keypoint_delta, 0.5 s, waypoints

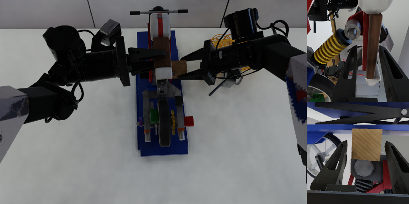R 80 609 405, -82 56 14, -17 0 -99, 52. L 11 465 331, 99 0 14, 0 -100 0, 31. Camera 684, 0 89 45, 100 0 0

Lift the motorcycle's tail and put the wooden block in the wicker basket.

R498501501497502475505501521 L499499500501533500500471500
